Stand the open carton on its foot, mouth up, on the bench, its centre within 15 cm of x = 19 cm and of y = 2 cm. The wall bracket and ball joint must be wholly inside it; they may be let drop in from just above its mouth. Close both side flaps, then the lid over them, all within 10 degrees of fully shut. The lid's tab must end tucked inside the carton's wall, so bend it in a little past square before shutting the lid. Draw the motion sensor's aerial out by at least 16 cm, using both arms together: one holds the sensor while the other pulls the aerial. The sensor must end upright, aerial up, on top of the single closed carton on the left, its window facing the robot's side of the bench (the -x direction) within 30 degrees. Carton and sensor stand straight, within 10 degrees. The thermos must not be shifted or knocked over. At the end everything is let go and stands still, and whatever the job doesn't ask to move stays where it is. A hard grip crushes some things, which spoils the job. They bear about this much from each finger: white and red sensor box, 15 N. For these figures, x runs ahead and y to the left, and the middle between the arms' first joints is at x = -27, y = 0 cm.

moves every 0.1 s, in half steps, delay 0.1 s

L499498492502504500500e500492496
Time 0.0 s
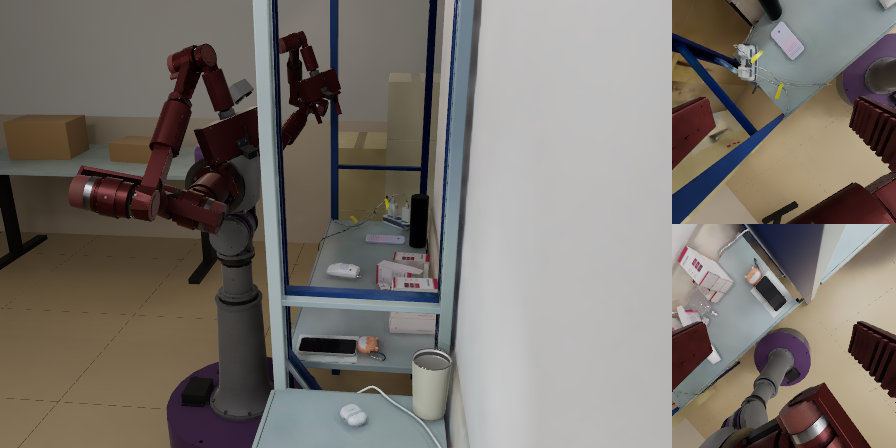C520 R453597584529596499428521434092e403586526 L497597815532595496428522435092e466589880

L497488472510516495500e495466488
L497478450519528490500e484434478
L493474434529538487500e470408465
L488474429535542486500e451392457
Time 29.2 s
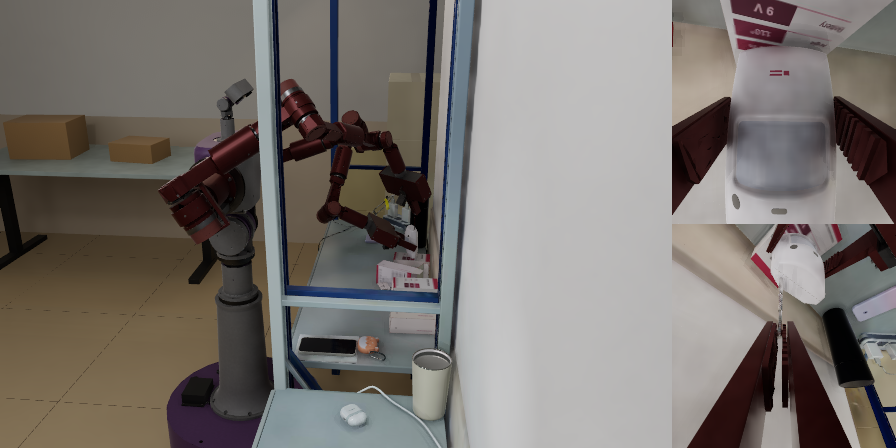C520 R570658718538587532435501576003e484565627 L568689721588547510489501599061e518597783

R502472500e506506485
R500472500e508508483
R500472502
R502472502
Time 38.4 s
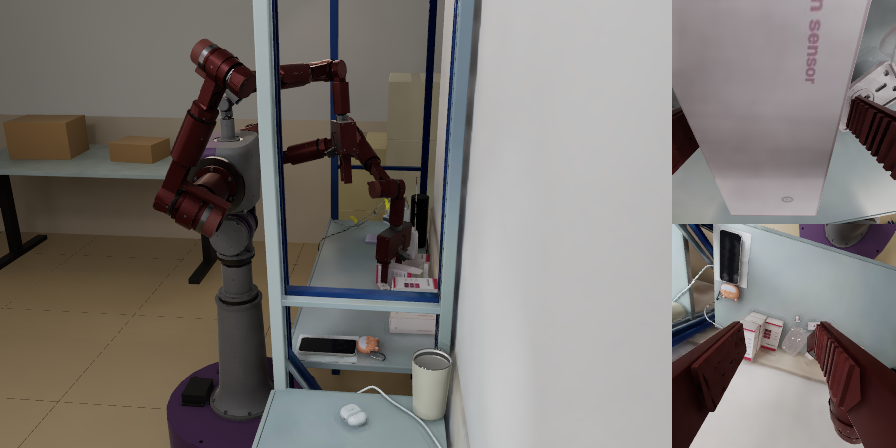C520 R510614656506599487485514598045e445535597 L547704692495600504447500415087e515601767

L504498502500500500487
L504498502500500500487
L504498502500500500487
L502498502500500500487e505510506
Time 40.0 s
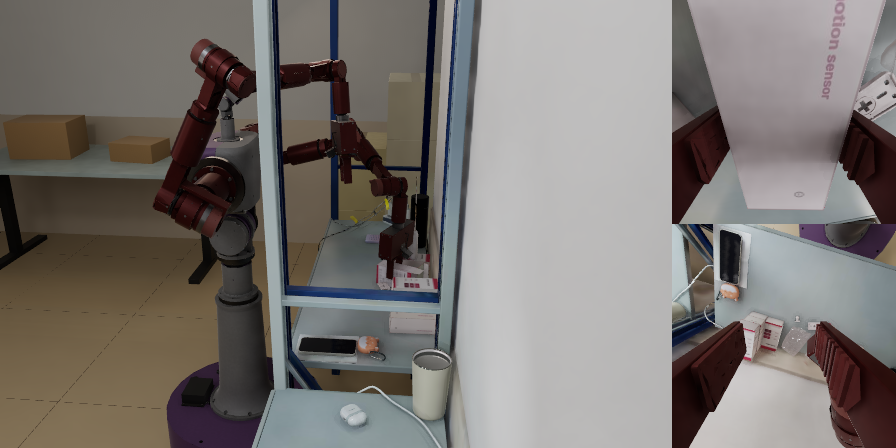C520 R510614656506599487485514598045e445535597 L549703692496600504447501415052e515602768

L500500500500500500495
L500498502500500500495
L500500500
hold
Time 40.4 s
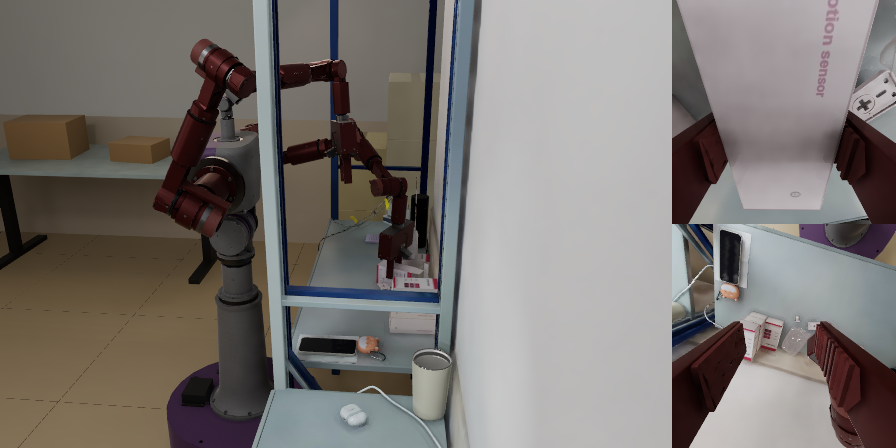C520 R510614656506599487485514598045e445535597 L549703692496600503447501415047e515601768

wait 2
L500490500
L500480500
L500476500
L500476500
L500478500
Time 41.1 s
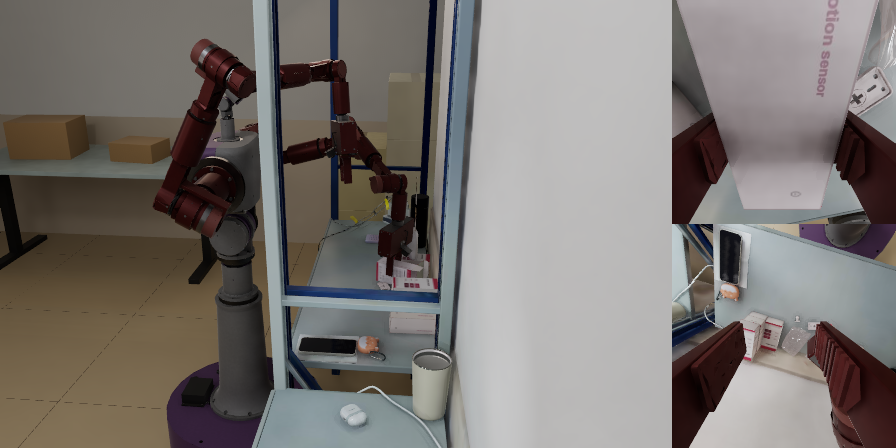C520 R510614656506599487485514598045e445535597 L549700692496600504447501415047e515600768

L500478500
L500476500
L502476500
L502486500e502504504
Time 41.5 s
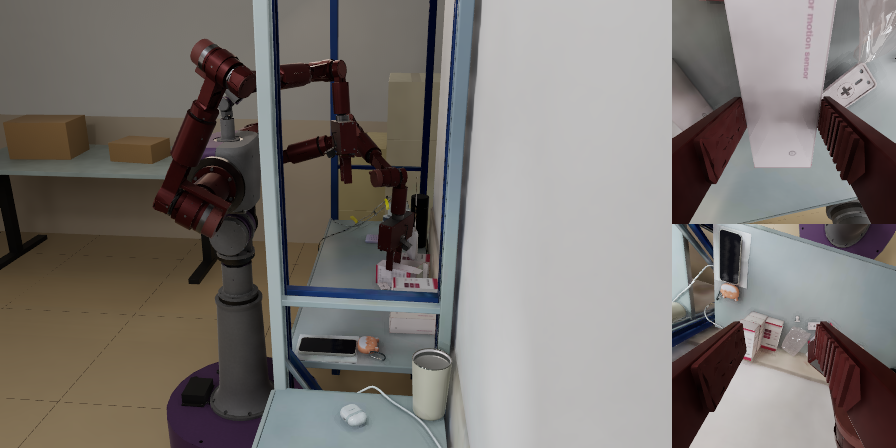C520 R510614656506599487485514598045e445535597 L548695692495600504447501415047e515598768

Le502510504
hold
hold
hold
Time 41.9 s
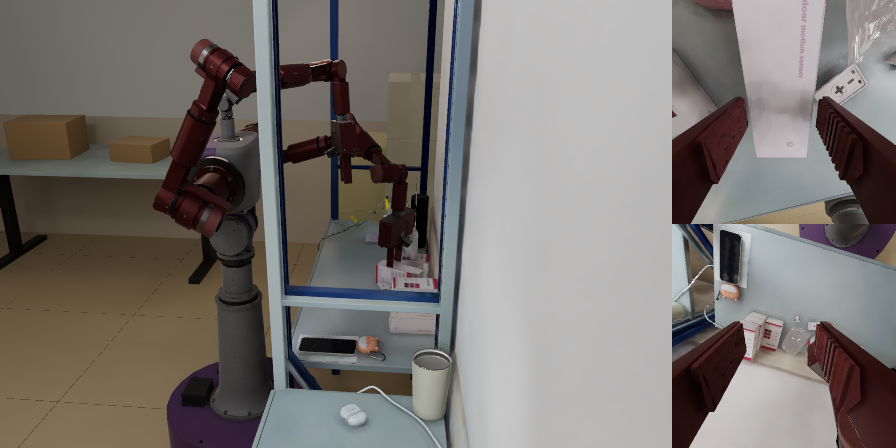C520 R510614656506599487485514598045e445535597 L549693692496600503447500415046e515598769

hold
L500500500500500500522
L500500500500500500522
L500500500500500500506
hold
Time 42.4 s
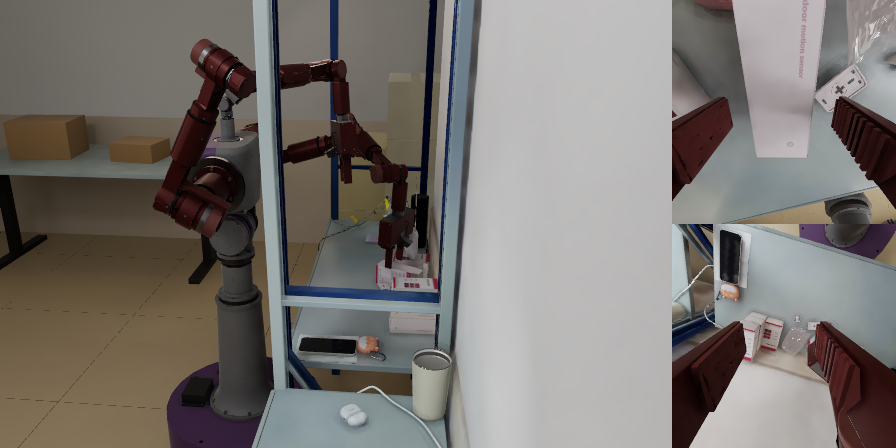C520 R510614656506599487485514598045e445535597 L549693692496600503447500415068e515598769

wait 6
L500522500e502510498
L500560504e506530499
L499566506e508532499
L496534504e504516500
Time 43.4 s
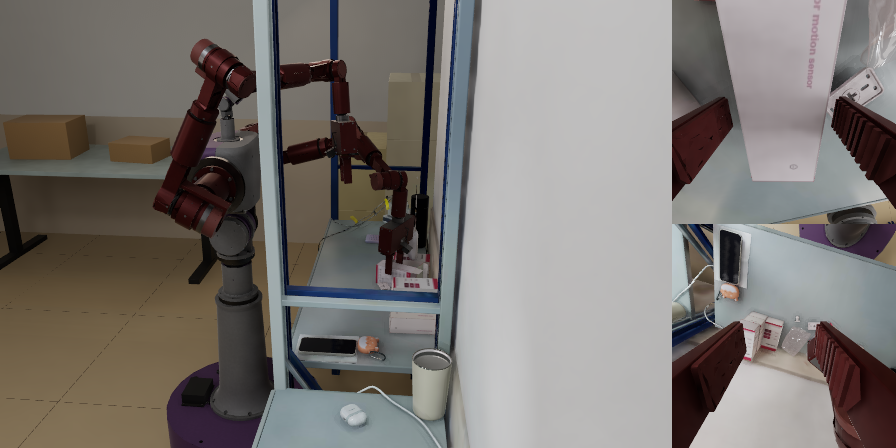C520 R510614656506599487485514598045e445535597 L549700692496600503447500415068e515601769

L498506500
hold
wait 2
L500500500500500500495
L502500500500500500495
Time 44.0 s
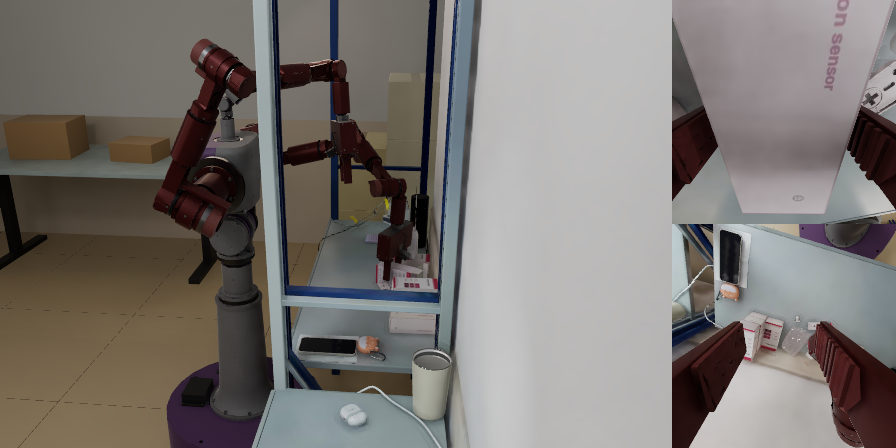C520 R510614656506599487485514598045e445535597 L548704693495600504446500416066e516603769

L500500500500500500495
L500500500500500500495
L500500500500500500495
L500500500500500500495
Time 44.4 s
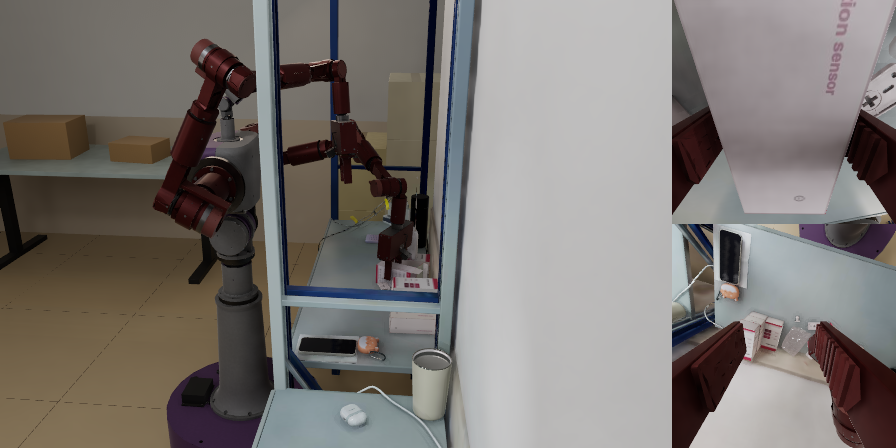C520 R510614656506599487485514598045e445535597 L548704693495600504447500415060e516603769

L500500500500500500495
L500500500500500500495
L500500500500500500495
L500500500500500500495
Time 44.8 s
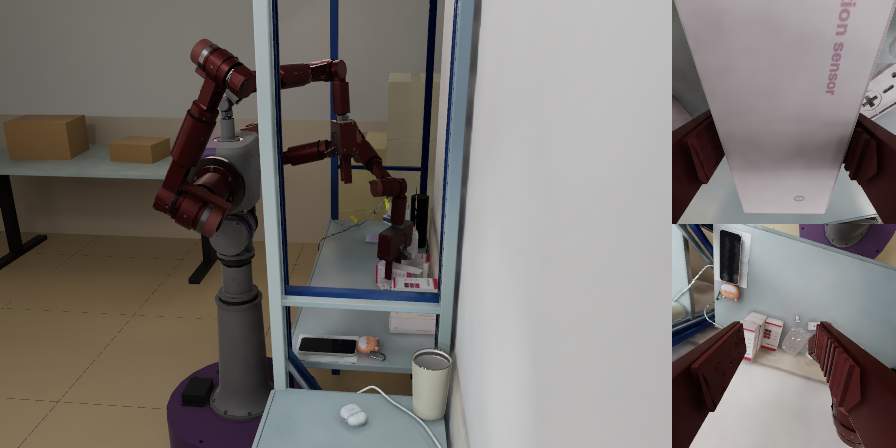C520 R510614656506599487485514598045e445535597 L548704693495600504447500415054e516603769

L500500500500500500495
L500500500500500500495
L500500500500500500495
hold
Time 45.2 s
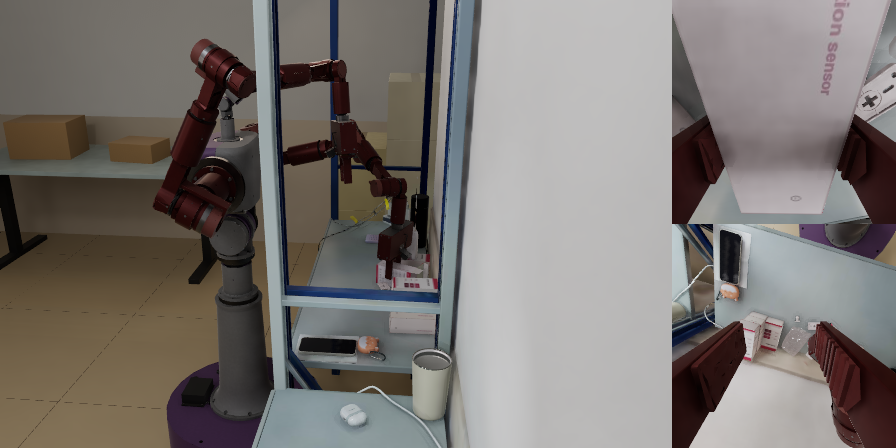C520 R510614656506599487485514598045e445535597 L548704693495600504447500415048e516603769

hold
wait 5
L500496502
L500492500
L500484500
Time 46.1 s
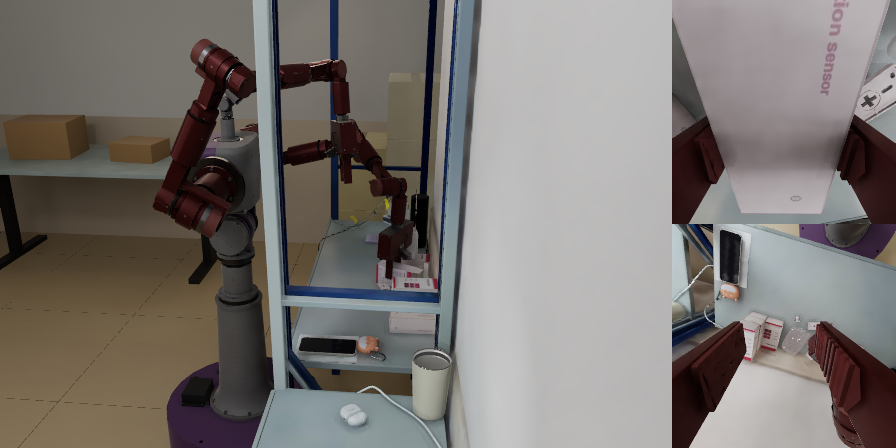C520 R510614656506599487485514598045e445535597 L548703693495600504447500415047e516603769

L500476500
L500472500
L500472500
L502482500
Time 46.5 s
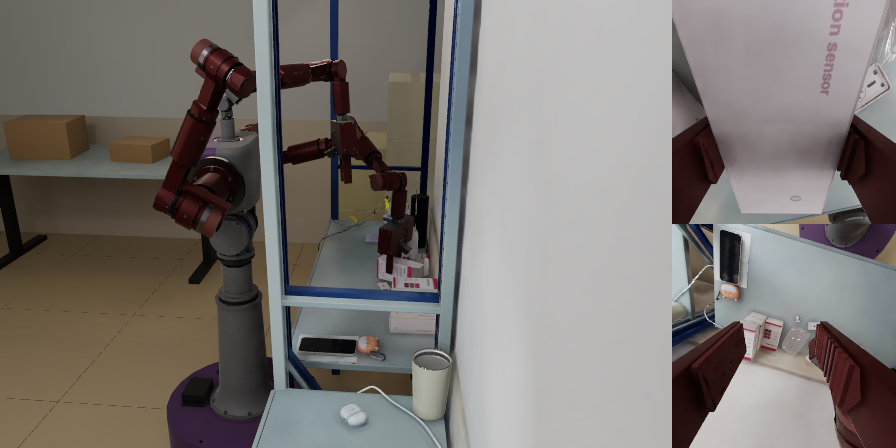C520 R510614656506599487485514598045e445535597 L548698693496600504447501415047e516600770

L502482500
L500476500
L500484500e503504506
Le502510504
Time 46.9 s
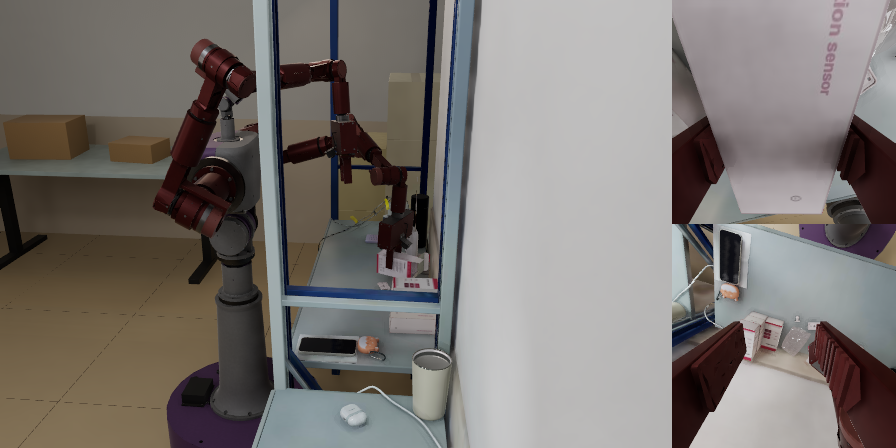C520 R510614656506599487485514598045e445535597 L548694693496600504446501416047e515598770

hold
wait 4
L500500498e500498500
L501500492497506494500e498488500
L502498484493512489500e494474505
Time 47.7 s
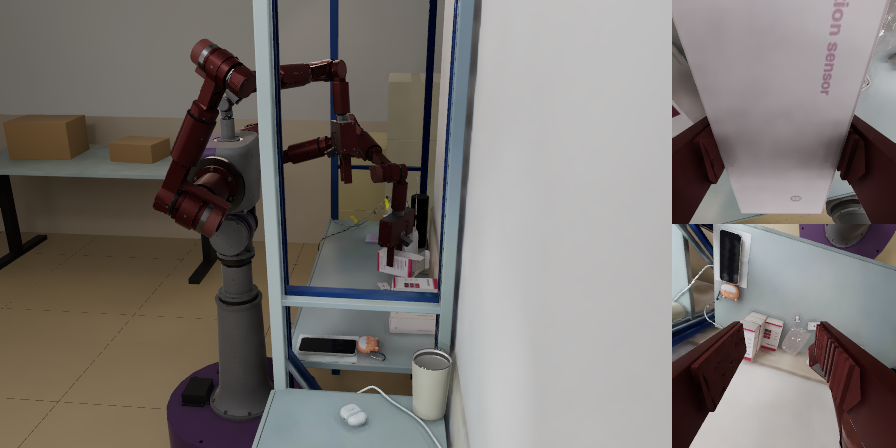C520 R510614656506599487485514598045e445535597 L549693692497600503446501416047e515598771

L502498480491518487500e490462505
L499496476490522483500e486452505
L495496476488524481500e483444508
L490498481486528481500e479436510
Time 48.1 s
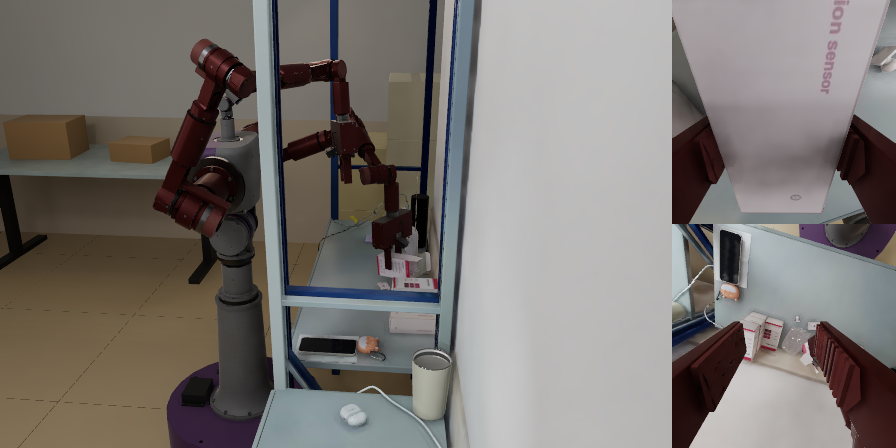C520 R510614656506599487485514598045e445535597 L548693687507600495434501424047e513590772

L487498487486528481500e475432511
L477498494486528483500e471430511
L470498501486528485500e467430512
L467498510487528487500e463432514
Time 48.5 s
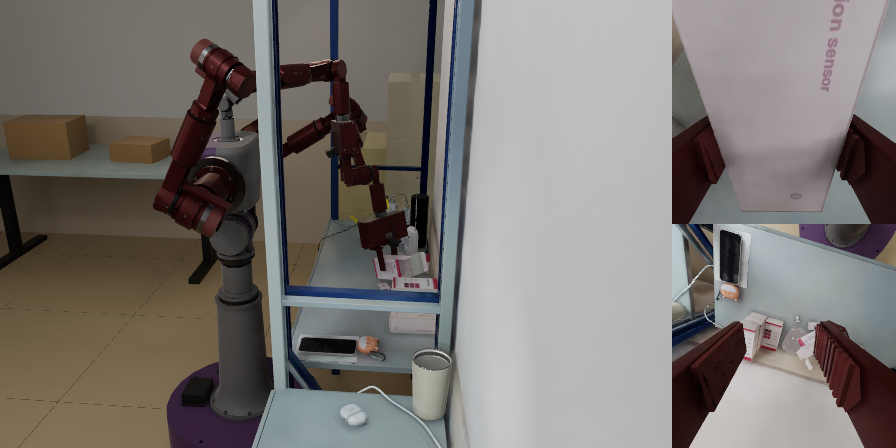C520 R510614656506599487485514598045e445535597 L545694685517597483421503438047e509577774

L460496520487526489500e459432514
L456494523485522492500e459436514
L455494529487518493500e459444514
L457492531489516495500e461450512
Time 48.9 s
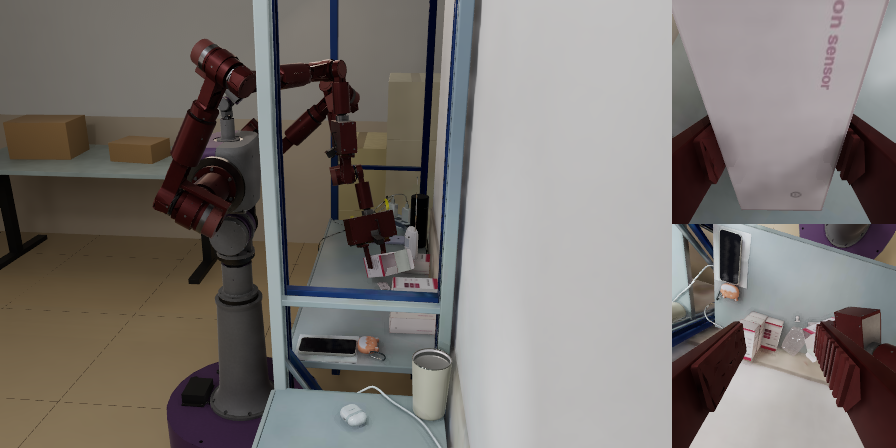C520 R510614656506599487485514598045e445535597 L535693689519593468410503456047e500562777

L463490526490514497500e465458512
L466492524490508497500e471468509
L478492518492504499500e479476506
L487494511e488486503
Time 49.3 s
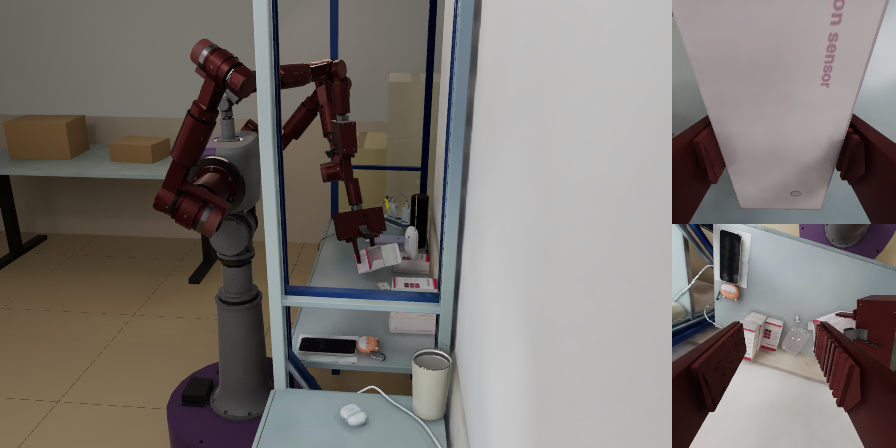C520 R510614656506599487485514598045e445535597 L527692694518590459407502463047e493554779

L496498502e496496500
hold
hold
hold
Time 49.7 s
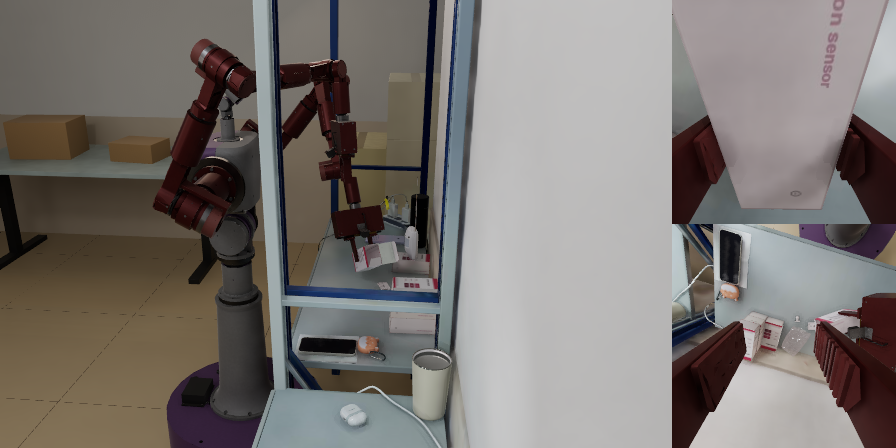C520 R510614656506599487485514598045e445535597 L526691695518589458407502464047e492553780

hold
L502500498498502498500e500500500
L509500493494504499500e509506505
L519502486488506497500e520514514
L528500479479508496500e528522521
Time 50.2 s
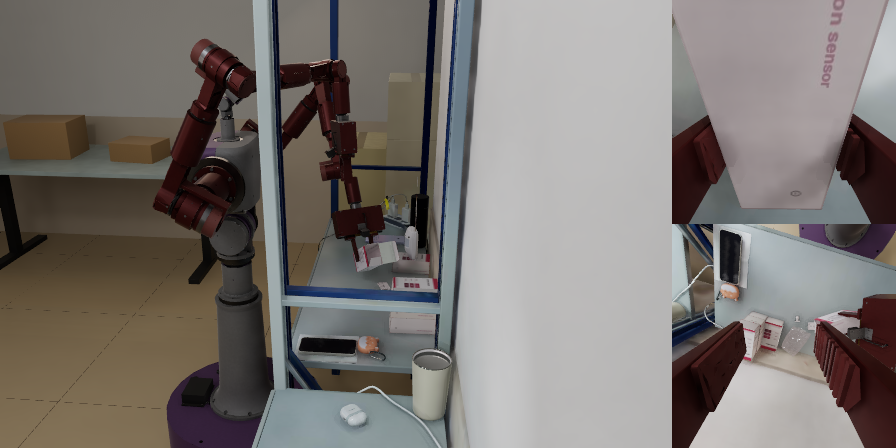C520 R510614656506599487485514598045e445535597 L527691694518587454406502466047e493553781

L528502479475514495500e537530528
L532504481472512497500e544540536
L533504484468512497500e546546539
L525506491467516491500e549552543
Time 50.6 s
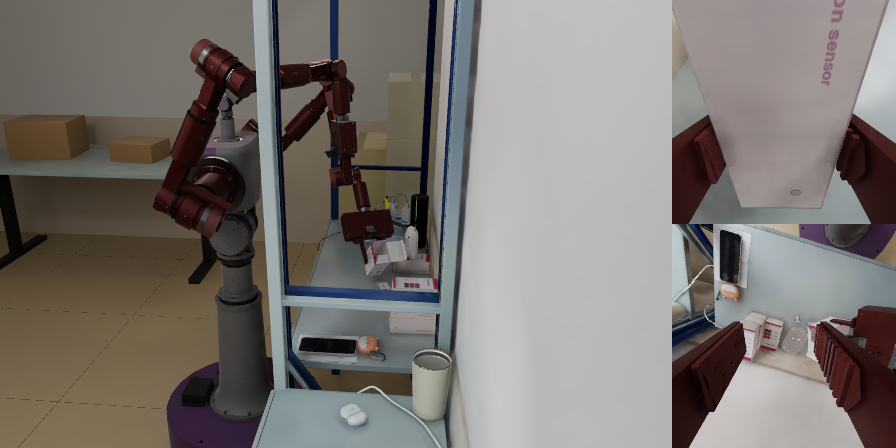C520 R510614656506599487485514598045e445535597 L534691690516576437403499474047e501560787

L522508502465514494500e549558547
L511510511463514496500e547564549
L502508520461514496500e544568552
L495512533463512496500e540570552
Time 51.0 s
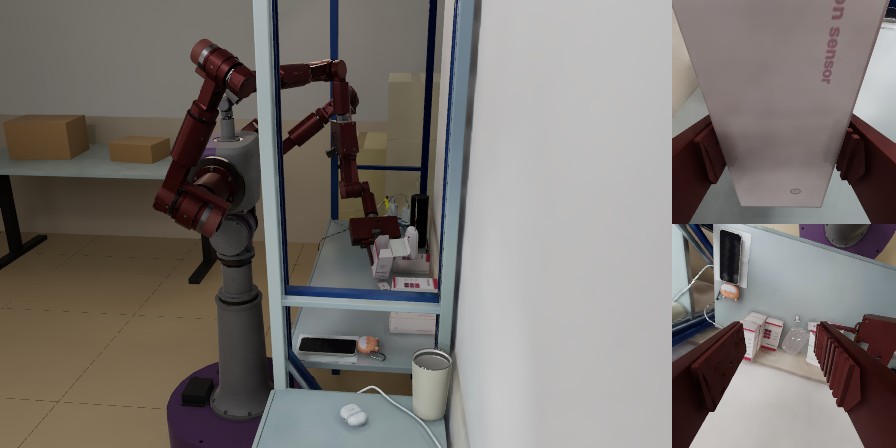C520 R510614656506599487485514598045e445535597 L538692690511555417401499486047e511573797

L484510540463510496500e534572551
L475510547466510498500e529572549
L467508550468508499500e523570548
L465504554470506499500e517564546
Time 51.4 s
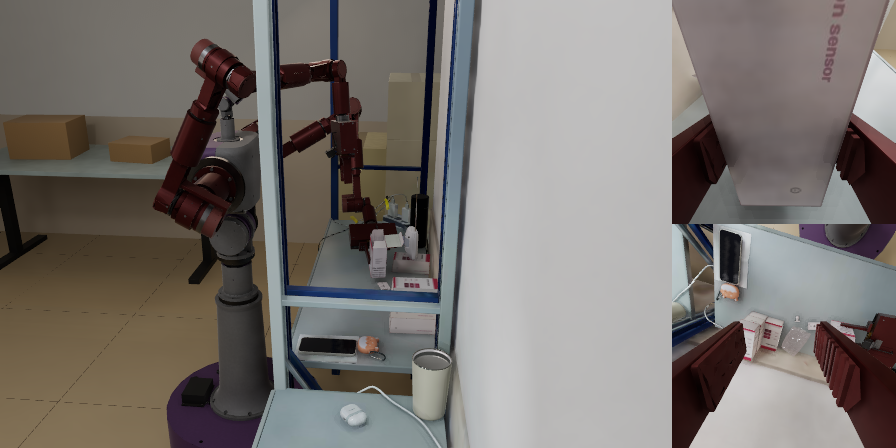C520 R510614656506599487485514598045e445535597 L535694699506531405400501494047e518588807

L464504554472506501500e512560539
L465504548476504503500e510552533
L468502542482502502500e505542528
L473500533486502501500e502530520
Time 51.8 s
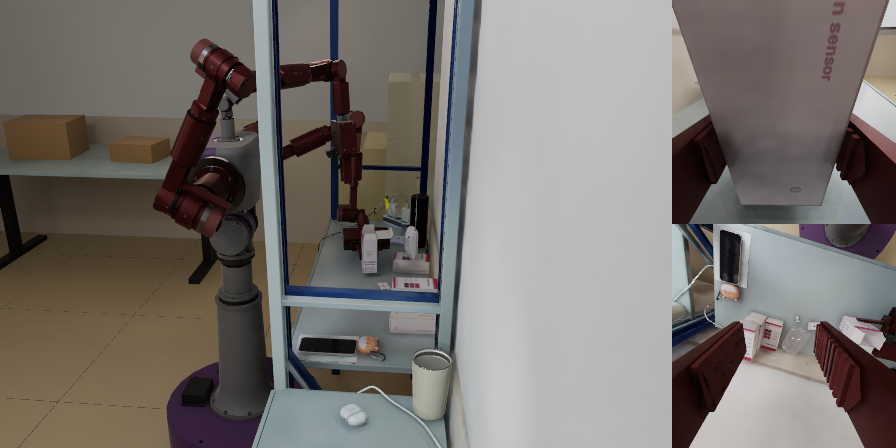C520 R510614656506599487485514598045e445535597 L529695710504512401400500496047e520599815

L482498518490502501500e501518512
L488498505e500508504
L492498501
L494498501
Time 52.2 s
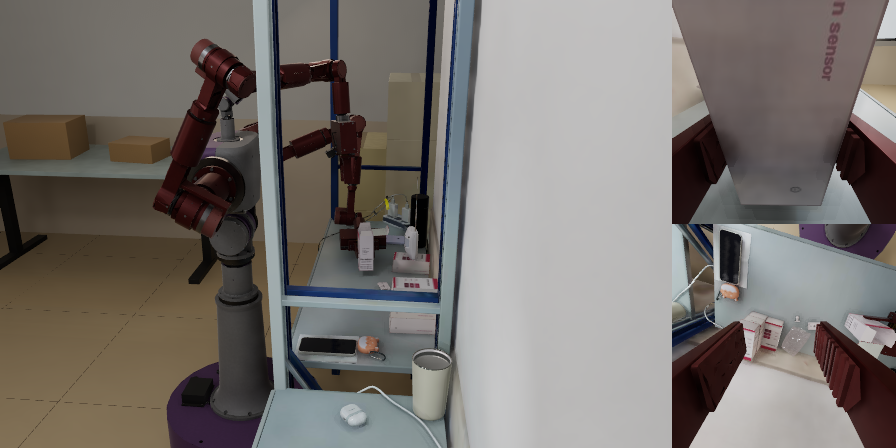C520 R510614656506599487485514598045e445535597 L527695713504507400400500496047e521603818

L494498501
L494498501
hold
hold
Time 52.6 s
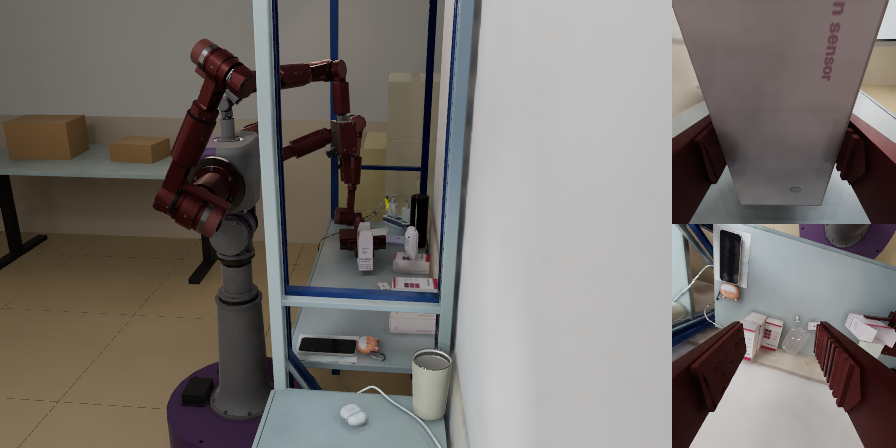C520 R510614656506599487485514598045e445535597 L527695713503507400400500497047e521604817

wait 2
L500514500502500502500e503506492
L500538502e508520479
L500540502504498500500e508524477
L498522502e503510490
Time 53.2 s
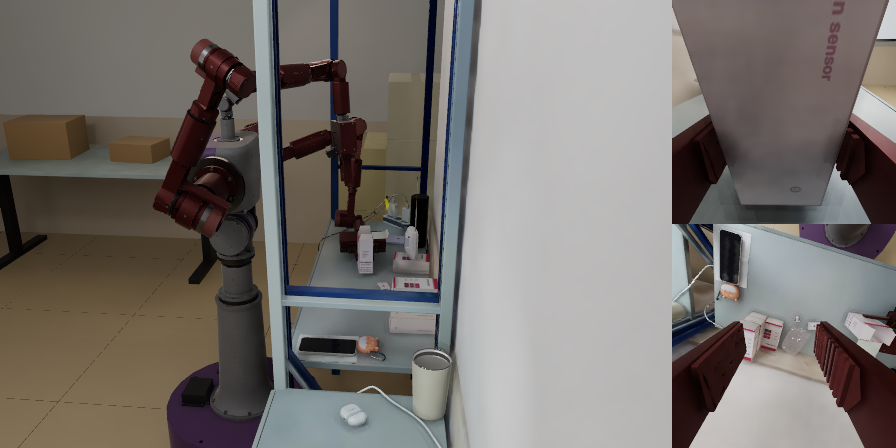C520 R510614656506599487485514598045e445535597 L527699714503508400400499496047e521606816

L498506500
L500500500
hold
hold
L500504500
L500506500
L500504500
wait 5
R502502500e504502504
R508508501500506500500e511504507
R517516504498514500500e519506512
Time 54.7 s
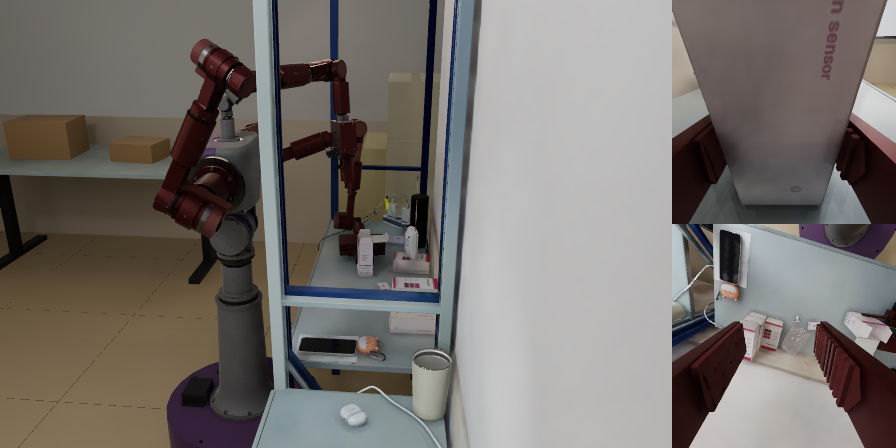C520 R510614656506599487486514598045e445535597 L527701714504508400400499496047e522607815

R523526506498518498500e528510517
R529534509498522498500e534514519
R535542510496528498500e541518524
R537550512496532496500e547522527
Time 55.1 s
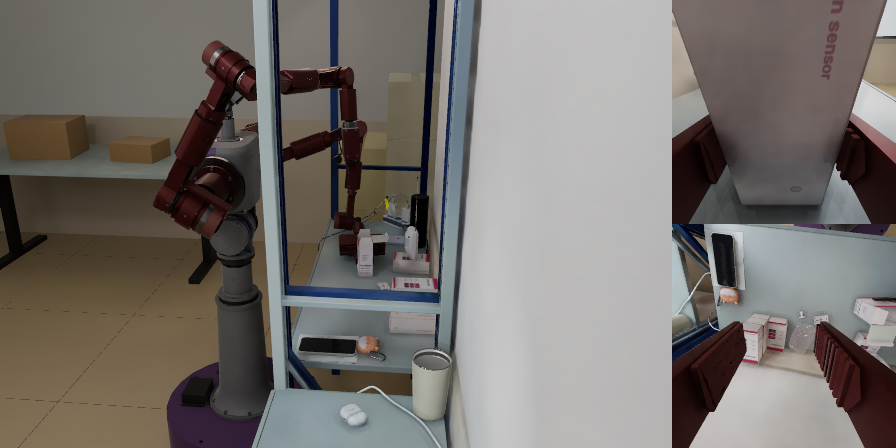C520 R515620657505599485502515599045e451537601 L527701714504508400400499496047e522607815

R540558514495534494500e549524527
R542564516495538494500e552530533
R542570518495540494500e554534535
R540576520495540494500e556538536
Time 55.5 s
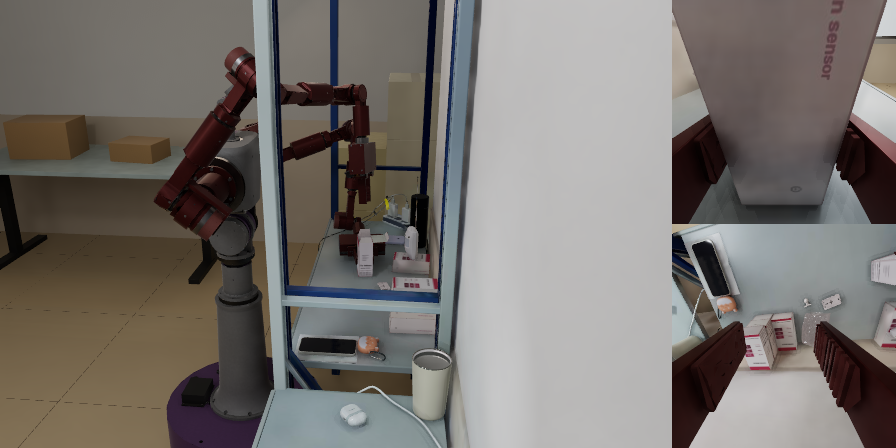C520 R524632660505598480530518594045e462543607 L527701714504508400400499496047e522607815

R539580522495540492500e556542538
R537584524495540490500e554546538
R533586527495540490500e553550541
R527588529497540490500e549552541
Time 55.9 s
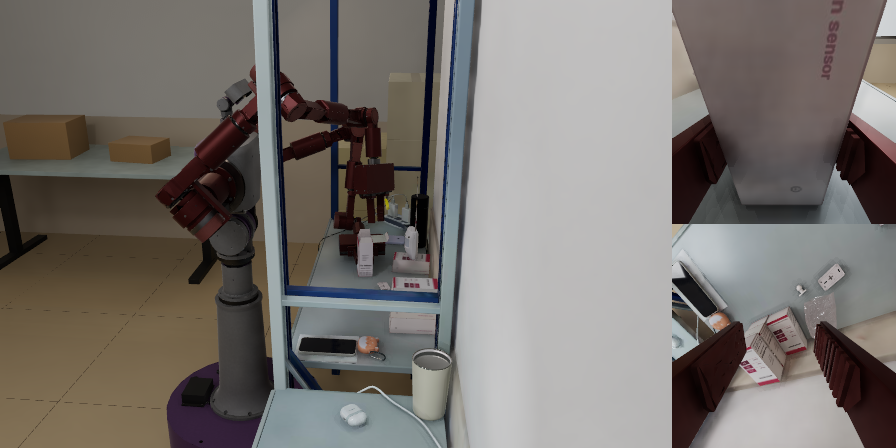C520 R533649665504597475560517578045e474552616 L527701714504508400400500496047e522607815

R523588532497538490500e545554542
R519586532497538488500e543556542
R516586533497536488500e538556538
R509582531497532490500e534556539
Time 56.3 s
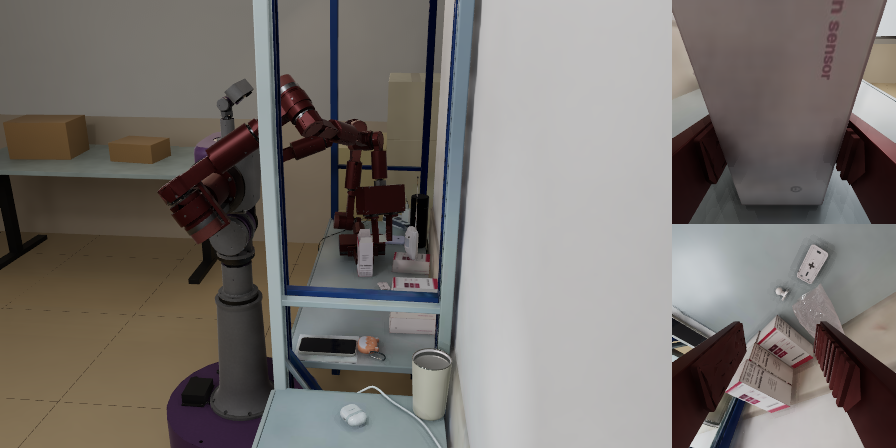C520 R538668672505596472582512556045e483564624 L527701714504508400400500496047e522607815

R505578532499530490500e528554535
R503572532499528490500e524550534
R501564530499524492500e519546530
R497556528501522492500e515540527
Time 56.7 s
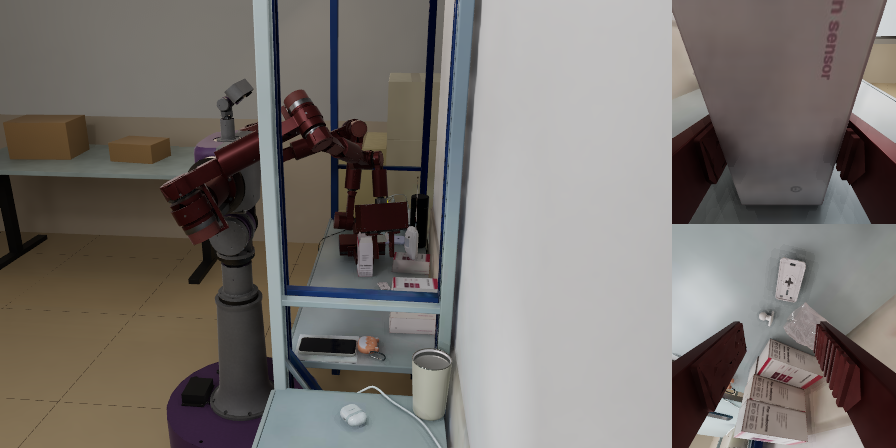C520 R540683678506595470594505535045e489574632 L527701714504508400400500496047e522607815

R497548524501518494500e512534521
R498538518500514496500e510528517
R497526514500510496500e505520514
R497516508e503510506
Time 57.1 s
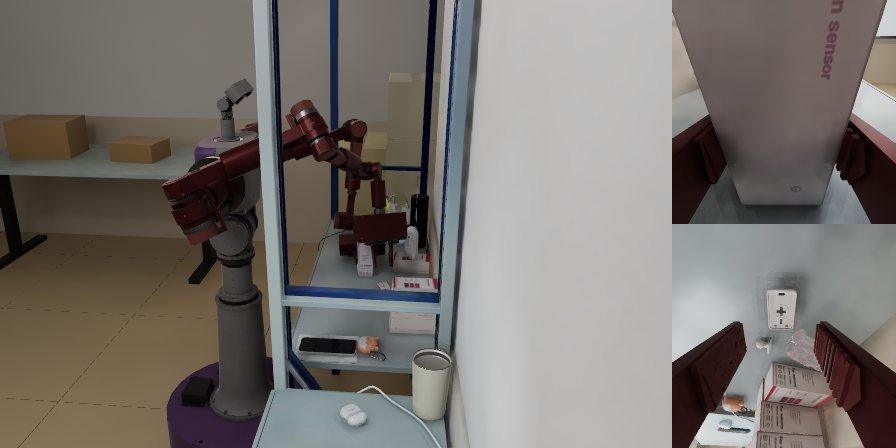C520 R539693683506595470597501522045e491581636 L527701714504508400400500496047e522607815

R498506502e500504502
hold
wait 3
R503532494500504500500e508518497
R506588481500506500500e523552493
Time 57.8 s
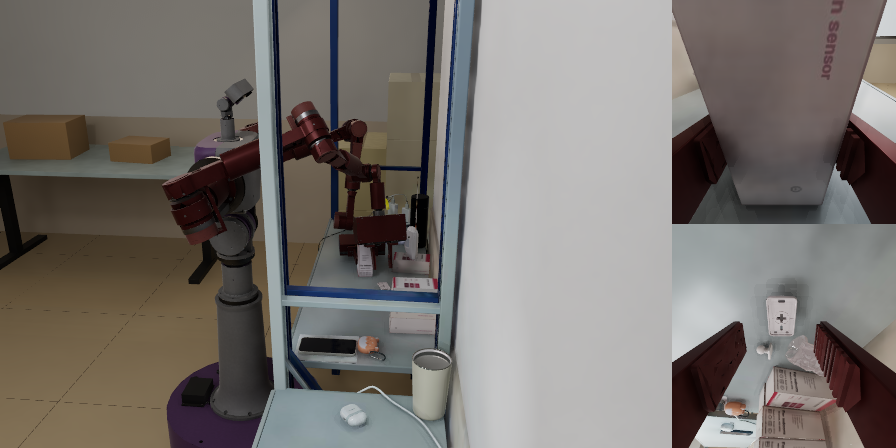C520 R540695683506595470598500521045e492583637 L527701714504508400400500496047e522607815

R500598478e525558491
R497550488e512528495
R498512498
hold
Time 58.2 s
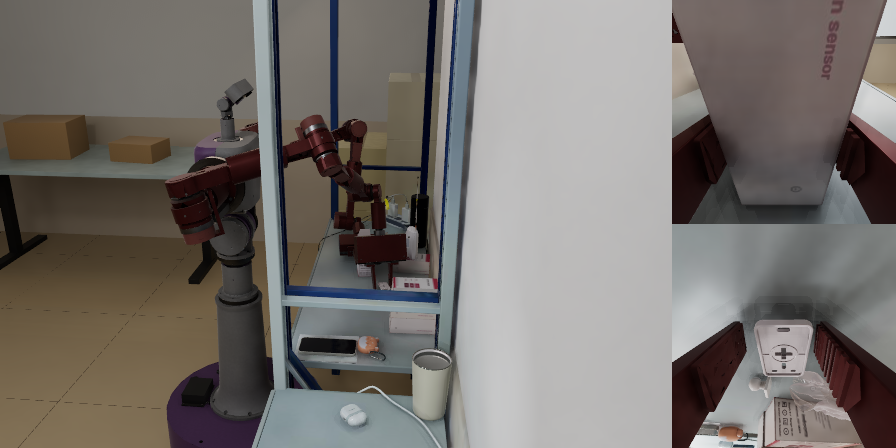C520 R539709680505595469598501519045e495591636 L527701714504508400400500496047e522607815

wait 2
R500500500500502500495
R500500500500502500495
R500500500500500500491
R500500500500500500491
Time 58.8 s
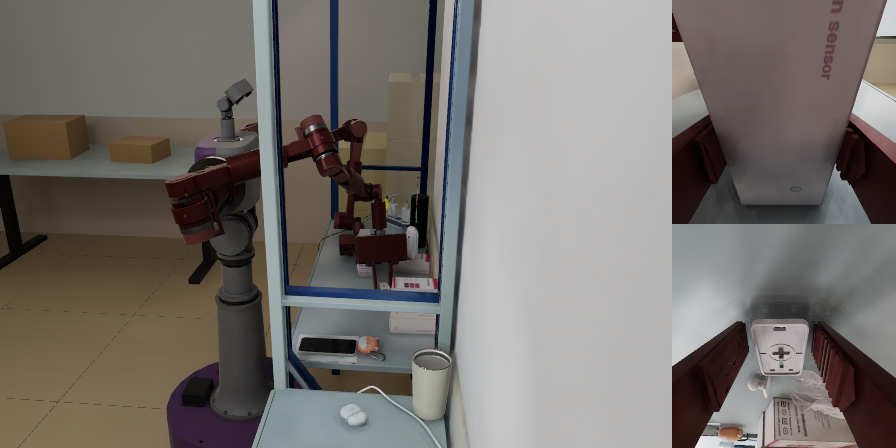C520 R540709680506595469598500518039e495591636 L527701714504508400400500496047e522607815

R500500500500500500491
R500500500500500500491
R500500500500500500491
R500500500500500500491
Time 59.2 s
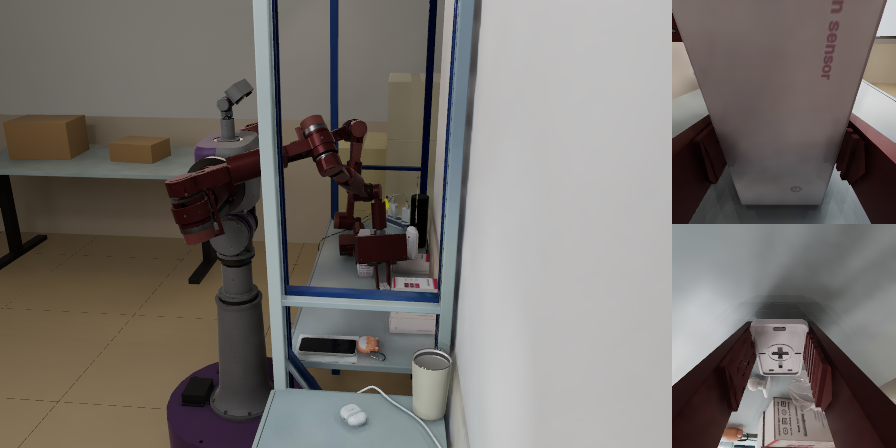C520 R540709680506595469598500518028e495591636 L527701714504508400400500496047e522607815

R500500500500500500491
R500500500500500500495
R500500500500500500495
R500490500500500500495
